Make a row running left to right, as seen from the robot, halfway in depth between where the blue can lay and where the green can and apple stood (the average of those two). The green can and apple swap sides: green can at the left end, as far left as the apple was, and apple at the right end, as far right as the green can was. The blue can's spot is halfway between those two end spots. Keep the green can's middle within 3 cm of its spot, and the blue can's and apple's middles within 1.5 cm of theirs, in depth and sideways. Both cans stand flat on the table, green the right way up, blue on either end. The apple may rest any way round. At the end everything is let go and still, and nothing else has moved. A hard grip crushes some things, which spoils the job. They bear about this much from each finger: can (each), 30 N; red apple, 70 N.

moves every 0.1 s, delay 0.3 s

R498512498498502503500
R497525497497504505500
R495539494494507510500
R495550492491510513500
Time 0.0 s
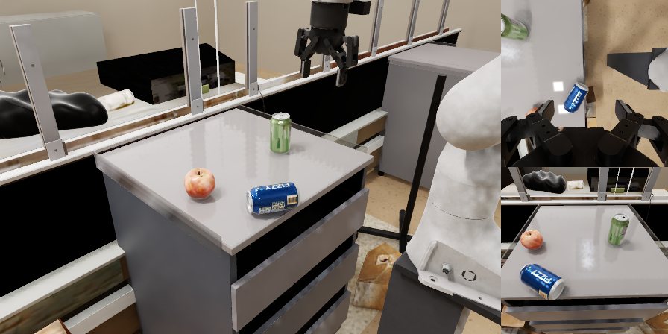C530 R540565453498600499569501428085e625483370

R496545492492509512500
R496546492491510513500
R493546491490510516500
R493536492492507513500
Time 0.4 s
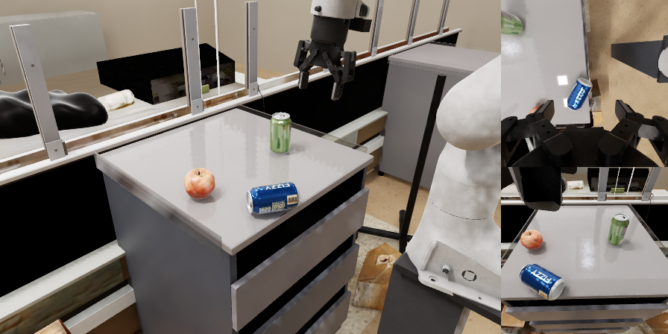C530 R538575452488599495563504423085e626482371

R494539492491508514500
R493541492490510516500
R491546492488512519500
R493551491488513519500
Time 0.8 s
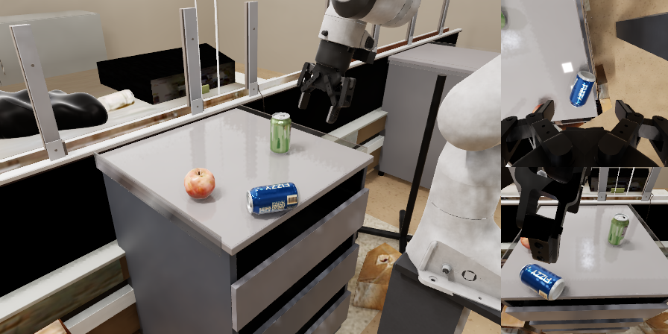C530 R537585451475596490555506417085e627482374

R494554491488513518500
R494554492489512516500
R496542494492508510500e481491555
R497538496493506507500e474492552
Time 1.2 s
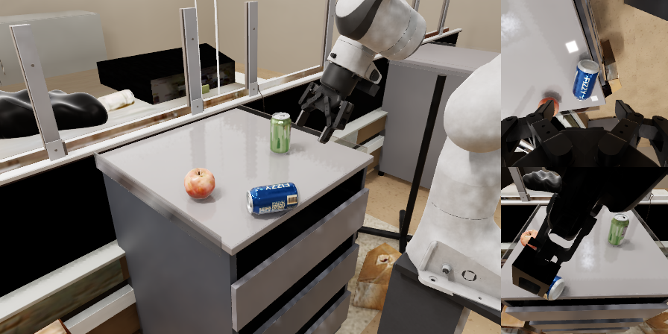C530 R533598449451586484541506409085e627480385

R497533498495506506500
R495530501496505506500
R497526503497504504500
R497522504498503502500
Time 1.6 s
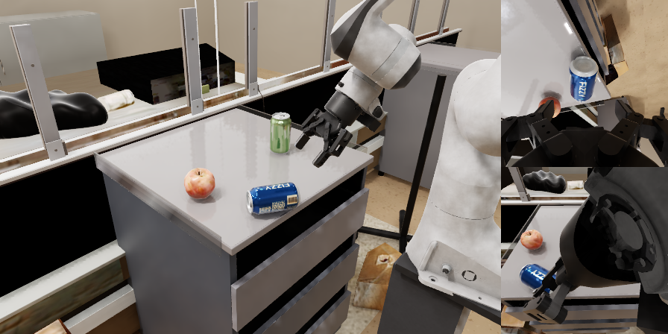C530 R532608446440578481533503406085e625478399

R497519505499502501500
R496516504499502502500e459494511
R496514503e459494507
R497514503499501501500
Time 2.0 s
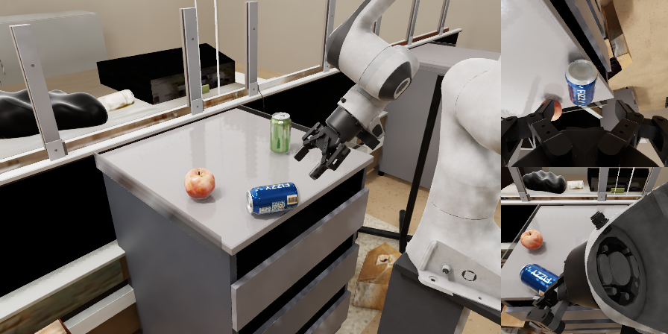C530 R531615445435573482528501404085e619477409

R497515503
R497515502499501501500
R498512503
R499509503
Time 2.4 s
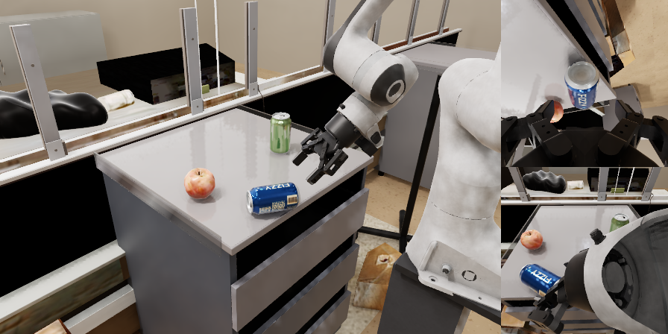C530 R530618445432571482526500403085e610476411

R500506504
R499503504
R499502503
R499502502
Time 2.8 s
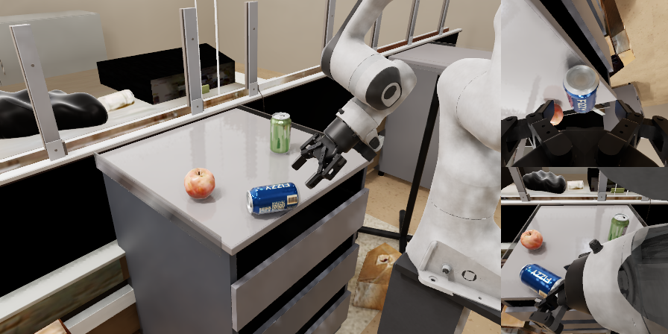C530 R529620445432571481525499403085e604476412

R499503502
R500503501
R500503501
hold
